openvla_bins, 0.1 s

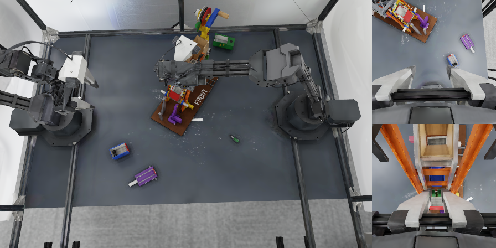R -20 -164 914, 22 -7 97, 86 49 -16, 17. L -276 -81 732, 52 28 81, -5 95 -30, 61. Camera 968, -1 -30 -95

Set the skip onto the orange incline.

127 129 129 128 128 128 0 128 128 128 128 128 128 255
